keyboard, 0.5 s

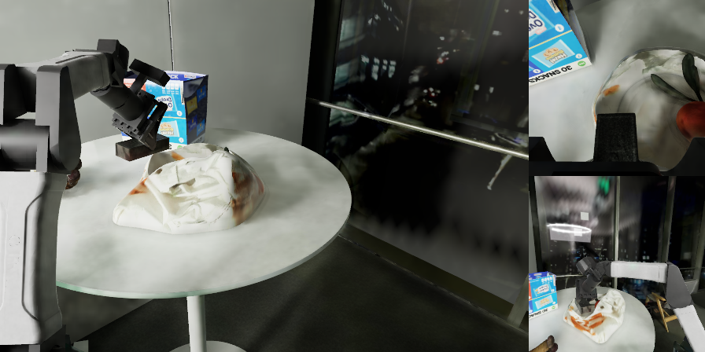R -275 304 805, 27 66 70, 84 19 -51, 45. Camera 442, 2 43 90, 100 -5 0

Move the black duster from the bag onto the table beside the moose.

> a46 f5 s28 q13 x7
